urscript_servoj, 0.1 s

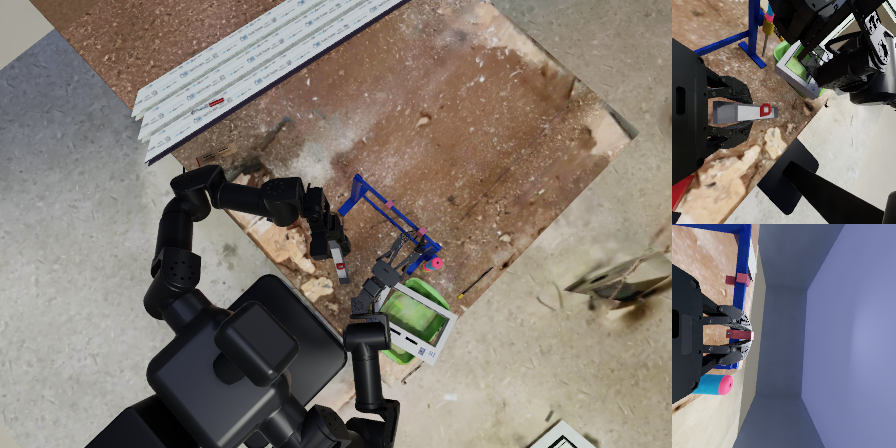R joints -14 -32 43 -121 -21 9 -45, 550 -84 287, 98 9 16, 8 -99 7, 18. L joints -44 46 -50 -120 -7 18 -84, 362 44 146, -12 -48 -87, -75 62 -23, 33. Camera 247 -63 1492, 13 13 -98, 72 -69 0
servoj([-0.2531, -0.5554, 0.7450, -2.1111, -0.3715, 0.1576, -0.7846]) # right
rq_move(206) # right
servoj([-0.7647, 0.7994, -0.8704, -2.0977, -0.1280, 0.3066, -1.4648]) # left
rq_move(167) # left

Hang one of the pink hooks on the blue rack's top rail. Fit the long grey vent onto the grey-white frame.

servoj([-0.2500, -0.5557, 0.7475, -2.1059, -0.3741, 0.1628, -0.7834]) # right
rq_move(255) # right
rq_move(255) # left
